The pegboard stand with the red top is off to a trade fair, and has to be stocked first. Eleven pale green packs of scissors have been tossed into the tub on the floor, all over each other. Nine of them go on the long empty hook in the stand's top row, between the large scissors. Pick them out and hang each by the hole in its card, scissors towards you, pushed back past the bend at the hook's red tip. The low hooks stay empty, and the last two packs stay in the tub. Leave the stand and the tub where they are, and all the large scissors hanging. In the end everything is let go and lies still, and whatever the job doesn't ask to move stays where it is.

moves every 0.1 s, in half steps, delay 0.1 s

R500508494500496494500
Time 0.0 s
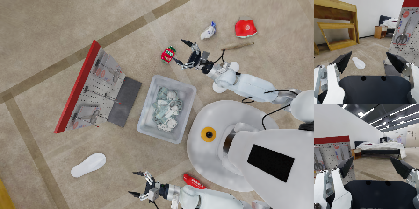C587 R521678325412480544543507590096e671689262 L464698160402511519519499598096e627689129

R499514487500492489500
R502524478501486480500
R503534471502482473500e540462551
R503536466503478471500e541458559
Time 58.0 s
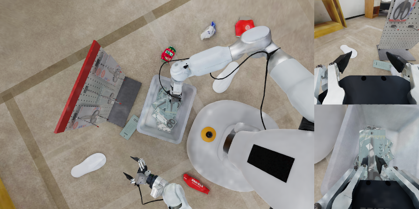C587 R525760263490582444401496513019e611663324 L455720175416542534537500593095e555646080

R473450498477530514490
R472452496477530514490
R474452495477530514490
R474450495477530514490
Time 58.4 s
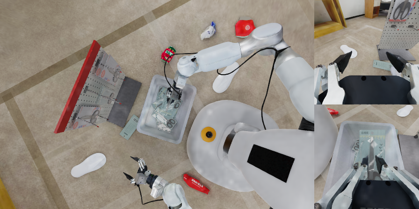C587 R518750261469570436407491535019e621662326 L455720175416542534537500593095e555646080

R474452495479528513490
R472452496479528513490
R472450494477530514490e546512490
R474450494477530514490e547514487
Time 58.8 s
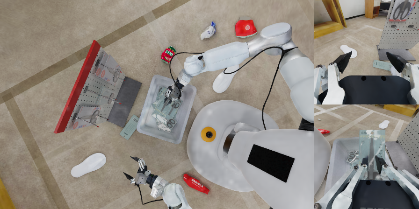C587 R512740260449556435417489555019e630663326 L455720175416542534537500593095e555646080

R473450492478530515490
R473448492481528517490
R473448492482528518490
R472446490482530520490
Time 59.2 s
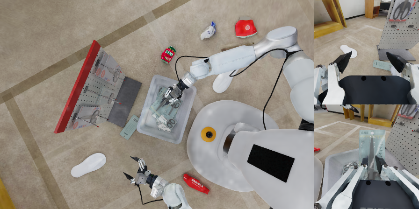C587 R504728259427537443435489575019e638666322 L455720175416542534537500593095e555646080

R471448488482530520490
R473446483483528522490
R471446486486528523490
R472446485488528522490
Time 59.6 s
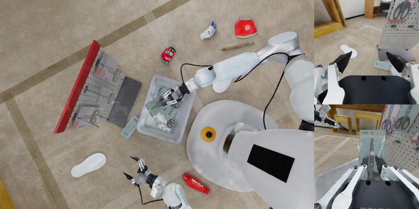C587 R498718258412519457455489588019e642671317 L455720175416542534537500593095e555646080

R471446486488528524490
R470446484489528526490
R471448486491528525490
R471446486491528525490
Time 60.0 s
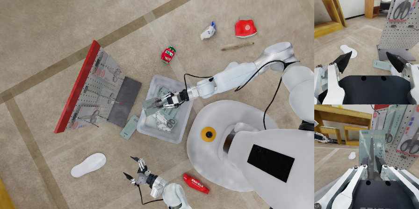C587 R492707256403500476476487596019e643681307 L455720175416542534537500593095e555646080

R471446486494530526490e493562425
R471450486494530526490e487564417
R469452489494530526490
R468452491495530526490
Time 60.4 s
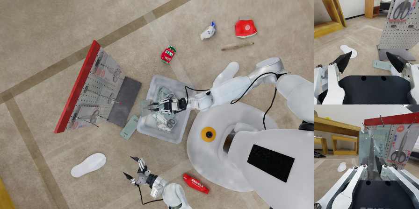C587 R487697254402483495497487599019e640690295 L455720175416542534537500593095e555646080

R468454491494528526490
R469454489494528526490
R466454490495528526490
R462452492494528526490
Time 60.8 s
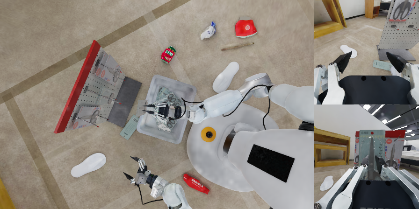C587 R481687253408464515519491598019e631698279 L455720175416542534537500593095e555646080

R451460501495522519490
R441468509496516512490
R461478511499508507490e438494508
R464488513e446488531
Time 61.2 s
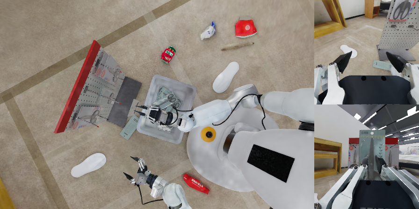C587 R473681254415456528532498595019e619701270 L455720175416542534537500593095e555646080

R463494511
R466492516
R472498511
R474502511e462488522
